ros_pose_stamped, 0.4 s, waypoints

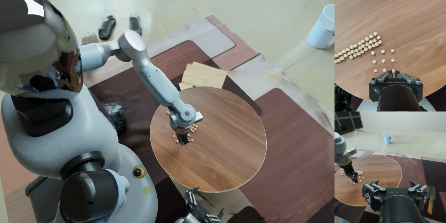R 307 -323 266, 79 23 -57, 27 -96 -1, 104. L 387 -16 34, 1 0 -100, -9 -100 0, 9. Camera 83 -387 1152, 26 44 -86, 86 -51 0
right_pose: {position: {x: 0.3066, y: -0.3227, z: 0.2660}, orientation: {x: -0.878, y: -0.119, z: -0.459, w: 0.068}}
right_gripper: {position: 0.1036}
left_pose: {position: {x: 0.3874, y: -0.0156, z: 0.0341}, orientation: {x: -0.999, y: 0.047, z: -0.003, w: 0.000}}
left_gripper: {position: 0.0090}

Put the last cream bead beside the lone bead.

left_pose: {position: {x: 0.3870, y: -0.0181, z: 0.0213}, orientation: {x: -0.999, y: 0.047, z: -0.002, w: 0.000}}
left_gripper: {position: 0.0040}
